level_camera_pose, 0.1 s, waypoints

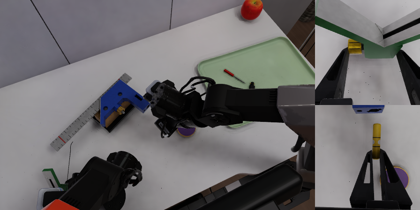R 17 605 240, -38 87 32, 67 1 74, 9. L -228 614 26, -72 69 3, -4 -8 100, 62. Camera 687, 0 91 41, 100 0 0
R504651310462587532567501574009 L443654256428569503496492600062

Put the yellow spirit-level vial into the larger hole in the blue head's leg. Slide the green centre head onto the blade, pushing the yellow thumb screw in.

R504651310462587532567502574000 L440649258438578505488484598050
